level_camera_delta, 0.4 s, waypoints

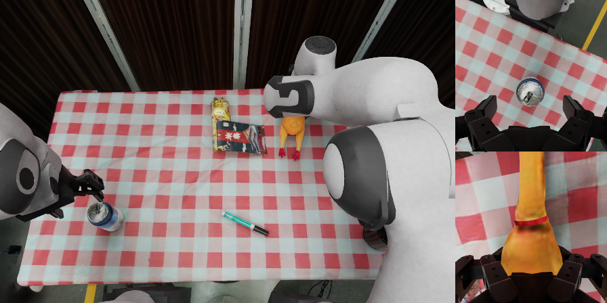R 205 874 497, 0 100 0, 98 0 -18, 48. L -345 686 159, 9 98 -19, -91 0 -41, 85. Camera 899, -1 92 39, 100 1 0

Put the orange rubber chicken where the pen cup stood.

R532447448500500500460 L500500500500500500501
